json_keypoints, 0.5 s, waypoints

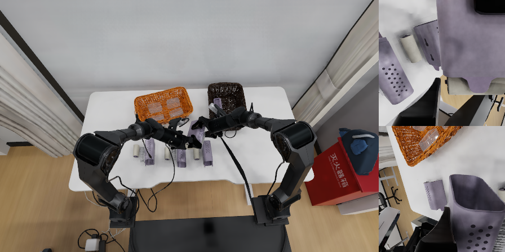R 310 -13 174, 12 69 -71, -19 -69 -70, 66. L 228 24 188, -2 -74 -68, -26 -65 71, 90. Camera -148 47 1014, 50 -2 -87, -1 -100 1
{"right": {"points": [295.5, -96.1, 259.1, 318.0, 16.6, 204.0, 302.1, -42.3, 143.8]}, "left": {"points": [230.0, 111.8, 269.7, 213.5, -12.3, 227.7, 241.7, 59.3, 149.2]}}

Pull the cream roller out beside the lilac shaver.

{"right": {"points": [295.9, -95.8, 259.2, 314.0, 2.4, 188.9, 305.5, -28.5, 157.8]}, "left": {"points": [230.8, 113.7, 265.2, 224.1, 12.7, 197.6, 234.5, 39.9, 168.5]}}
